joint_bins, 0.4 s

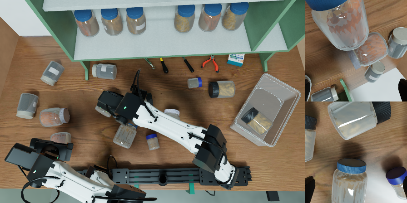R joints 62 121 115 -76 14 78, 244 118 178, 29 1 -96, -28 -96 -9, 92. L joints 66 49 39 -50 18 -105, 129 429 170, 48 33 -81, 9 90 42, 91. Camera 22 34 916, 35 1 -94, -1 -100 -2

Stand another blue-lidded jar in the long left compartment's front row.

137 159 169 108 103 145 255 179 169 143 108 146 139 255
